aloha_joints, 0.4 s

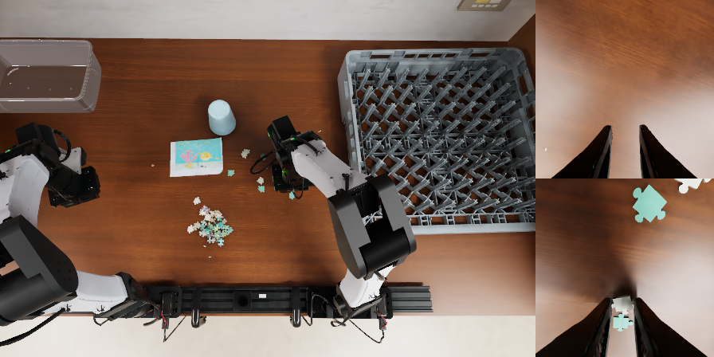R joints 25 107 65 -47 1 16, 291 -118 16, 0 -1 -100, 13 -99 1, 20. L joints 27 94 61 -57 -1 7, 245 378 71, 0 1 -100, 35 -94 -1, 24. Camera 32 -45 885, 30 -1 -95, 0 -100 1
[0.477, 1.639, 1.064, -0.994, -0.025, 0.116, 0.25, 0.433, 1.876, 1.127, -0.828, 0.009, 0.283, 0.21]

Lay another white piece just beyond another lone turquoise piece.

[0.477, 1.639, 1.064, -0.994, -0.025, 0.116, 0.25, 0.430, 1.851, 1.152, -0.846, 0.005, 0.280, 0.35]
